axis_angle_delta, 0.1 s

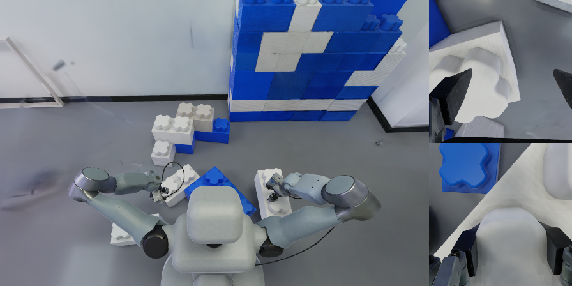R 274 -345 401, 11 12 -99, 74 -67 0, 52. L 330 343 256, 8 4 -100, -41 91 0, 81. Camera -127 12 1595, 55 -2 -84, -1 -100 1

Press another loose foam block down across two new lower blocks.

right position: 2.6 6.5 0.2; rotation: 0.05 -0.06 1.00 9.1; gripper: 1.1
left position: -4.6 4.1 0.5; rotation: -0.10 0.15 0.98 9.6; gripper: 8.1
